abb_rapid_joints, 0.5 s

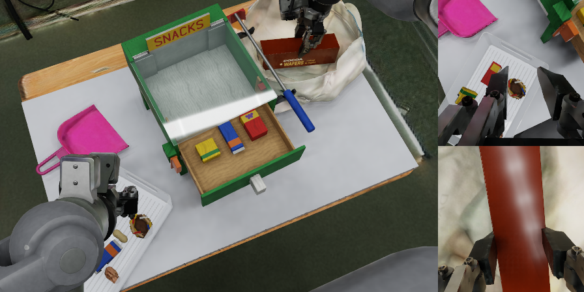R joints 34 58 -110 40 56 -6 -64, 626 -359 64, 0 16 -99, 97 -24 -4, 44. L joints -56 -34 92 -137 -136 23 -52, 389 114 221, 45 -21 -87, -41 -91 0, 30. Camera 107 48 979, 36 -14 -92, -37 -93 0
T_ROB_R: MoveAbsJ [33.5,57.5,-110.5,39.5,56.1,-5.5,-64.5], vmax, fine, tool0;
T_ROB_R: g_MoveTo 43.5;
T_ROB_L: MoveAbsJ [-56.4,-33.7,92.1,-136.8,-136.5,22.7,-52.4], vmax, fine, tool0;
T_ROB_L: g_MoveTo 30.1;

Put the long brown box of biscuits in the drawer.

T_ROB_R: MoveAbsJ [40.9,55.1,-111.5,41.2,54.6,-5.9,-70.0], vmax, fine, tool0;
T_ROB_R: g_MoveTo 14.5;
T_ROB_L: g_MoveTo 31.2;
